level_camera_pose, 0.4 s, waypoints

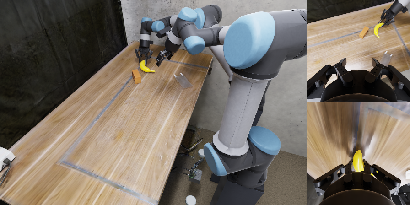R -79 758 1341, -10 91 -41, 97 0 -25, 32. L 51 539 958, -32 91 27, 64 1 77, 85. Camera 790, 0 65 76, 100 0 0
R480690585490591459597500475032 L513635490468591527564501577085

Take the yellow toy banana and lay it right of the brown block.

R480691585490591459597500475083 L513635490468591527564500577085
